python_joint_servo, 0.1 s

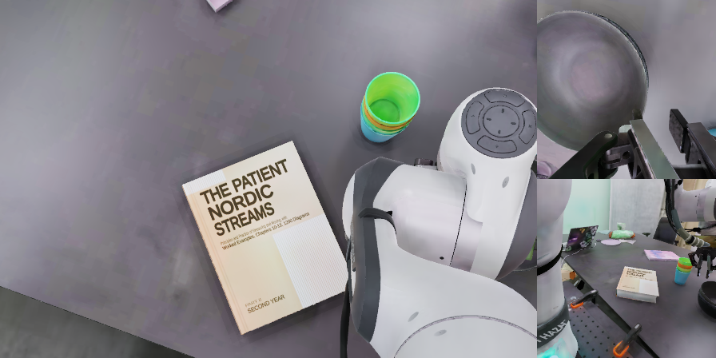R joints -5 21 -6 -122 -13 149 -2, 588 -122 142, 9 -16 -98, -5 99 -16, 31. Camera 335 88 1061, 21 5 -98, 25 -97 0
arm.servo_j([-0.082, 0.368, -0.096, -2.130, -0.225, 2.597, -0.042])
arm.gripper.move(0.031)

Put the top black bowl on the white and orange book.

arm.servo_j([-0.081, 0.369, -0.101, -2.134, -0.227, 2.603, -0.042])
